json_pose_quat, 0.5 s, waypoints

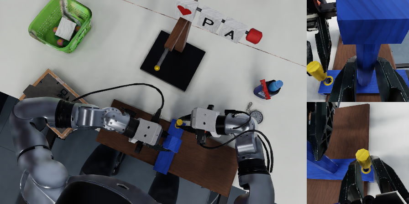R 248 -73 60, -21 82 -53, 97 25 0, 15. L 181 -65 82, 0 -93 -37, -100 0 0, 20. Camera 133 -37 833, 18 7 -98, 37 -93 0
{"right": {"position": [0.248, -0.073, 0.060], "rotation": [0.381, -0.537, -0.692, -0.296], "gripper": 0.015}, "left": {"position": [0.181, -0.065, 0.082], "rotation": [0.397, 0.586, -0.586, 0.394], "gripper": 0.020}}

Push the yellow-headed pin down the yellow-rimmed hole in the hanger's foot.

{"right": {"position": [0.246, -0.075, 0.050], "rotation": [0.382, -0.539, -0.693, -0.290], "gripper": 0.000}, "left": {"gripper": 0.000}}
